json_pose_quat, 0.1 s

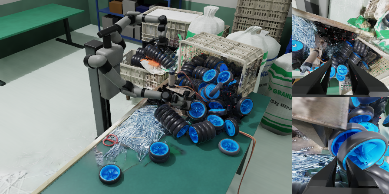R 595 162 137, 23 64 -73, 96 -1 30, 23. L 232 392 424, 9 16 -98, -26 96 14, 44. Camera 1174 -1282 1287, -46 69 -56, 83 56 0
{"right": {"position": [0.595, 0.162, 0.137], "rotation": [0.137, -0.625, -0.690, -0.338], "gripper": 0.023}, "left": {"position": [0.232, 0.392, 0.424], "rotation": [0.055, -0.125, 0.988, 0.076], "gripper": 0.044}}

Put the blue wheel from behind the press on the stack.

{"right": {"position": [0.596, 0.156, 0.148], "gripper": 0.000}, "left": {"position": [0.231, 0.392, 0.424]}}
